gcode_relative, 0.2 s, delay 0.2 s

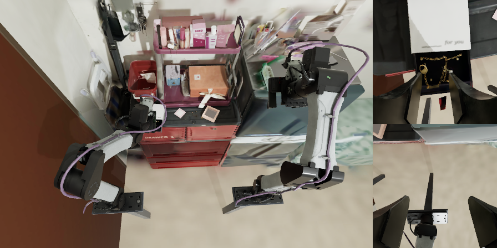R 271 -350 302, 47 -2 -88, -2 -100 1, 87. L 351 173 51, 73 -15 -67, -20 -98 0, 39. Camera -122 24 923, 47 -3 -88, -5 -100 1

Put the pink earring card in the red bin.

T2 G91 G1 X0.5 Y-0.8 Z10.4 A-0.9 B-1.9 C-0.1 S38.7
